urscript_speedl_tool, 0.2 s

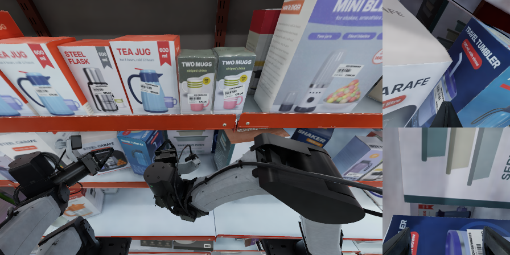R -81 387 344, -8 6 100, 12 99 -5, 61. L -294 382 330, 51 12 85, 75 -54 -38, 0. Camera 883, 0 64 77, 100 1 0

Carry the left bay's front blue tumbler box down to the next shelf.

speedl(in_tool([-0.054, 0.003, 0.022, 0.11, 0.06, 0.22]), a=5) # right
rq_move(97) # right
speedl(in_tool([-0.003, 0.026, 0.066, -0.13, -0.08, 0.01]), a=5) # left
rq_move(255) # left
